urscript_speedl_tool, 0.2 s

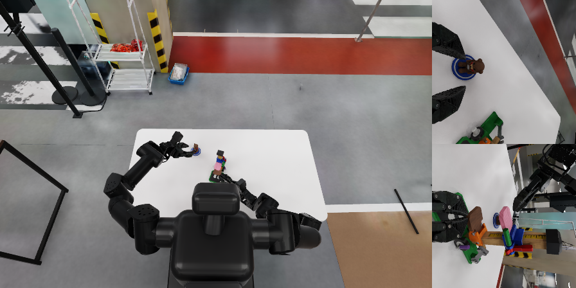R 37 1332 624, -65 26 71, 74 1 67, 3. L -150 1296 793, 57 68 46, 64 0 -77, 50. Camera 1384, 1 84 54, 100 -1 0

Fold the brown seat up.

speedl(in_tool([0.034, 0.010, -0.003, 0.00, 0.00, 0.00]), a=5) # right
rq_move(249) # right
speedl(in_tool([0.000, 0.000, 0.000, 0.00, 0.00, 0.00]), a=5) # left
rq_move(117) # left
